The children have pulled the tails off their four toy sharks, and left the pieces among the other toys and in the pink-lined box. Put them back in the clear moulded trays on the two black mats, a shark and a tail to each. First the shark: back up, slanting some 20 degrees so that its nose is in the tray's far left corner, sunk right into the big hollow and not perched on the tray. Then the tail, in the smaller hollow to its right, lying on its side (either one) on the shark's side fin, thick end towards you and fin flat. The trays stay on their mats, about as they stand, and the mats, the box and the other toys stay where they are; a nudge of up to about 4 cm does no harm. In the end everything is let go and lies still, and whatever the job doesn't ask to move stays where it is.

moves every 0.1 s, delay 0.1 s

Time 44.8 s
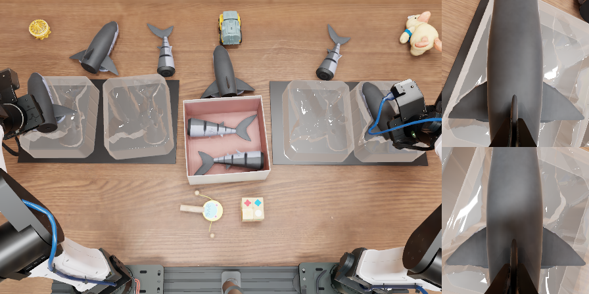C572 R604704330501590543592483534005 L395700333500589545592482535005

R500515504 L503530499497500497496
R500514503 L504529499496500497496
R500507503 L504522498496500497496
R500502504 L503516499496500497496
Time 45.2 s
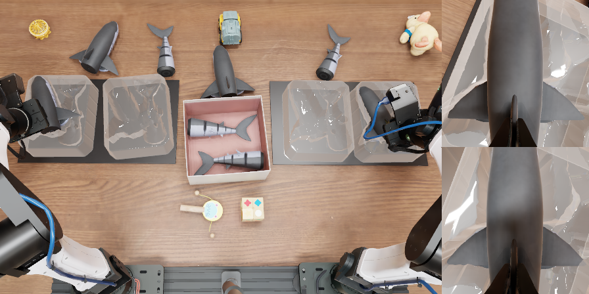C572 R604709330500590543592483534005 L395705333500589545592482535005

R500500503 L503513500497500497496
R500500503 L503513500497500497496
R500500503 L502513500497500498496
R500500503 L502513500497500498496
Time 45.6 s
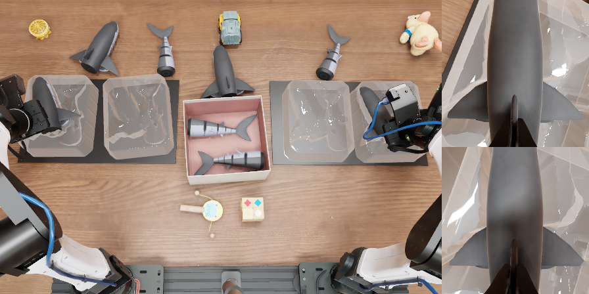C572 R604710330501590543592483534005 L395706333501589545592482535005

R499500502 L502510500497500498496
L501505501
hold
hold
